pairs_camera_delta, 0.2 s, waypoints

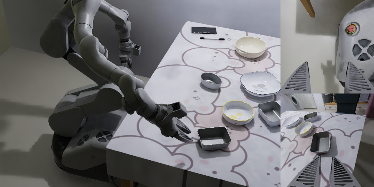R 194 171 1773, 62 44 65, 11 77 -63, 35. L -83 -136 2825, 5 79 61, -29 59 -75, 119. Base. Camera 1330, 0 -79 -61

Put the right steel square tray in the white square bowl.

R: position x=+0 y=+0 z=+0 rotation rx=+0.0 ry=-0.1 rz=+0.0 grip=+1 | L: position x=+0 y=+0 z=+0 rotation rx=+0.1 ry=-0.1 rz=+0.1 | base forward=+10 left=+1 turn_left=+0.1
